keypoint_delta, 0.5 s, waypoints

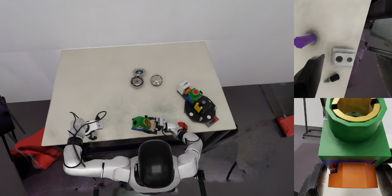R -14 950 362, -99 -16 0, 2 -11 99, 63. L -292 947 318, 18 98 13, 29 7 -95, 67. Camera 1049, 0 87 50, 100 0 0

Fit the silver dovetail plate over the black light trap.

R500500500500498514499502485 L483530492448512502461495513
